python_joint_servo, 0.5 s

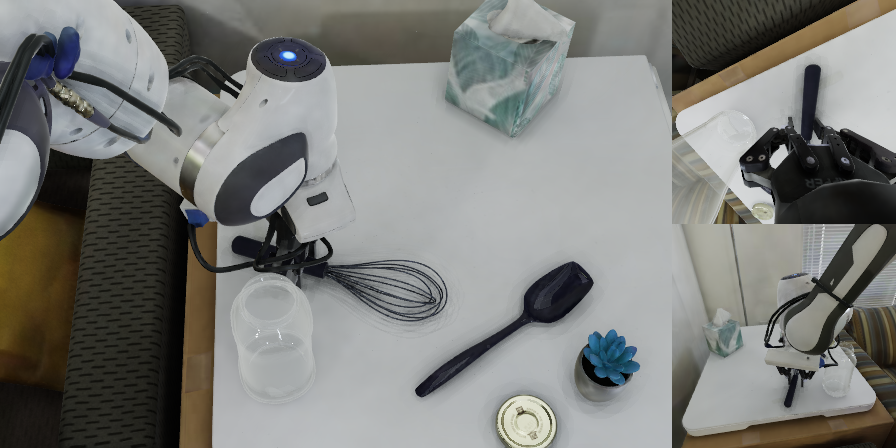R joints 22 49 -5 -103 7 150 69, 603 182 22, -2 -2 -100, 84 54 -3, 40. Camera 272 -341 1002, 34 46 -82, 81 -59 0
arm.servo_j([0.390, 0.858, -0.089, -1.796, 0.121, 2.624, 1.199])
arm.gripper.move(0.040)

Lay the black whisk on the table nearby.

arm.servo_j([0.373, 0.887, -0.071, -1.765, 0.121, 2.646, 1.195])
arm.gripper.move(0.039)
